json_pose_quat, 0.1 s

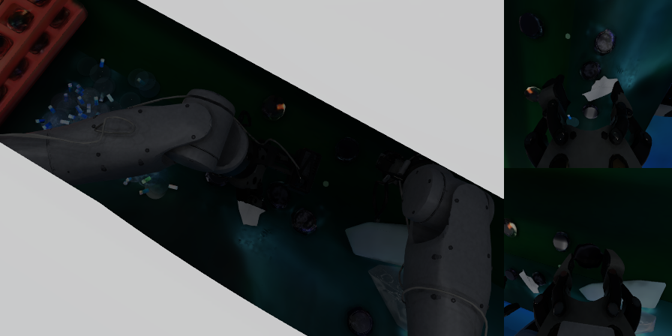R 564 -196 65, 39 24 -89, 20 -96 -17, 52. L 412 -16 76, 11 -44 -89, -98 -19 -2, 78. Camera 249 -72 933, 20 11 -97, 51 -86 0
{"right": {"position": [0.564, -0.196, 0.065], "rotation": [0.107, -0.968, -0.080, -0.210], "gripper": 0.052}, "left": {"position": [0.412, -0.016, 0.076], "rotation": [0.140, 0.749, -0.620, 0.189], "gripper": 0.078}}

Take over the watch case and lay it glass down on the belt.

{"right": {"position": [0.568, -0.196, 0.057], "rotation": [0.076, -0.970, -0.087, -0.213], "gripper": 0.030}, "left": {"position": [0.412, -0.019, 0.072], "rotation": [0.125, 0.753, -0.624, 0.166], "gripper": 0.079}}
